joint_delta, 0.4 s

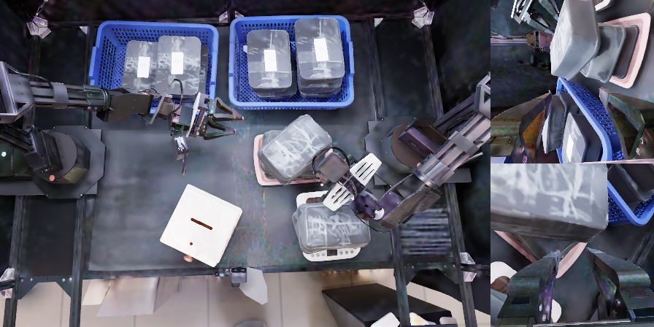R joints 46 -11 41 -40 84 98, -48 -233 139, 65 24 -72, 65 -67 36, 30. L joints 20 4 45 -131 42 -135, 50 -1 157, -21 -94 -27, -17 31 -93, 59. Camera -208 -14 952, 20 -1 -98, -3 -100 1

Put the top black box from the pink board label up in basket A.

R500500500500500500499 L442648524287729838501
